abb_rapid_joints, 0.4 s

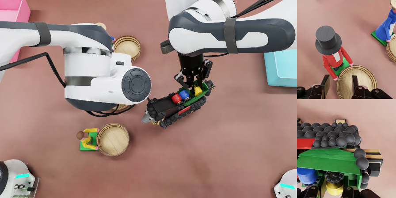R joints 27 24 22 -104 0 98 19, 317 -141 181, -42 -26 -87, 52 -85 0, 29. L joints -55 4 -9 -132 36 118 -133, 315 179 192, 37 41 -83, 74 -67 0, 36. Camera -4 -1 896, 36 3 -93, 3 -100 -2
T_ROB_R: MoveAbsJ [27.0,23.5,21.5,-103.9,0.4,97.7,18.7], vmax, fine, tool0;
T_ROB_R: g_MoveTo 29.2;
T_ROB_L: MoveAbsJ [-54.9,3.9,-8.9,-132.2,35.7,117.8,-133.1], vmax, fine, tool0;
T_ROB_L: g_MoveTo 36.3;

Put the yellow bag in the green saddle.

T_ROB_R: MoveAbsJ [27.0,23.2,21.6,-102.9,0.5,96.4,18.7], vmax, fine, tool0;
T_ROB_R: g_MoveTo 44.2;
T_ROB_L: MoveAbsJ [-55.3,2.4,-9.1,-133.7,35.6,118.6,-123.0], vmax, fine, tool0;
T_ROB_L: g_MoveTo 36.0;
